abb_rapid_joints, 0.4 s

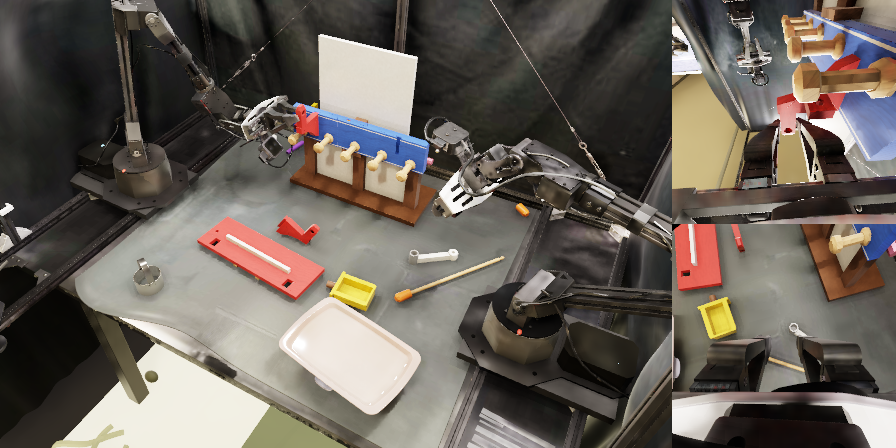R joints -17 -55 52 -1 58 0, 64 -266 214, 18 55 -82, 96 -28 2, 24. L joints 51 7 57 -131 89 -19, 174 117 237, -1 -96 27, 100 0 1, 20. Camera -682 -461 855, 64 36 -68, 49 -87 0
T_ROB_R: MoveAbsJ [-16.9,-55.0,51.7,-0.8,57.7,-0.1], vmax, fine, tool0;
T_ROB_R: g_MoveTo 23.8;
T_ROB_L: MoveAbsJ [50.9,7.5,57.1,-131.3,88.8,-18.6], vmax, fine, tool0;
T_ROB_L: g_MoveTo 19.7;

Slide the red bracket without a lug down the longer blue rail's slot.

T_ROB_R: MoveAbsJ [-13.3,-46.1,54.1,-6.4,40.7,4.6], vmax, fine, tool0;
T_ROB_R: g_MoveTo 33.4;
T_ROB_L: MoveAbsJ [51.0,7.4,57.4,-131.6,88.8,-18.3], vmax, fine, tool0;
T_ROB_L: g_MoveTo 30.8;
